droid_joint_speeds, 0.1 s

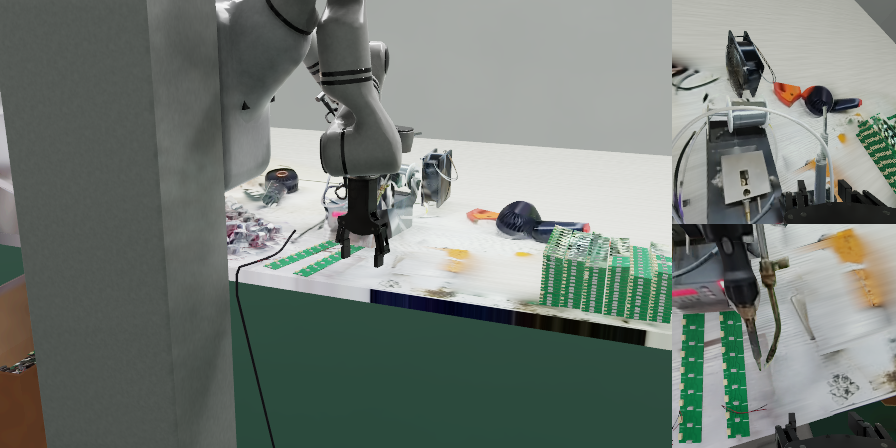R joints -1 129 -104 -123 -173 -121 211, 167 -207 54, 0 0 -100, -27 -96 0, 64. L joints -74 -128 105 75 149 77 -232, 362 -178 188, 33 -48 -81, -40 -85 33, 42. Camera -978 -641 487, 88 37 -30, 39 -92 0

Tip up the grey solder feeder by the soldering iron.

[0.00, 0.00, 0.00, 0.00, 0.00, 0.00, 0.00, 0.00, -0.07, -0.01, 0.08, -0.25, -0.03, -0.23, -0.01, 0.48]
